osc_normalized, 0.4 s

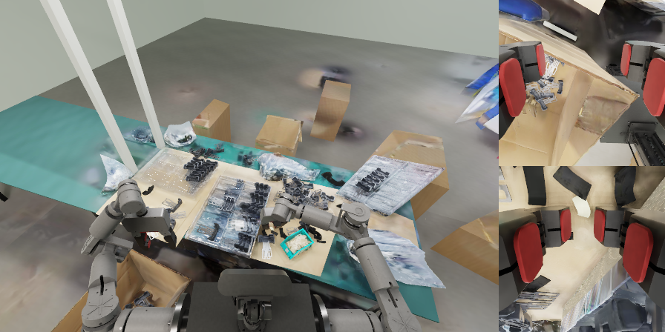R 579 -147 18, 26 4 -97, -13 99 0, 42. L 380 432 157, -1 -1 -100, 1 -100 1, 106. Camera -116 28 1238, 70 -2 -71, 0 -100 3

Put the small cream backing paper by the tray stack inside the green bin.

[0.007, -0.001, -0.043, 0.000, 0.000, 0.003, 0.98, 0.000, 0.000, 0.000, 0.000, 0.000, 0.000, -1.00]
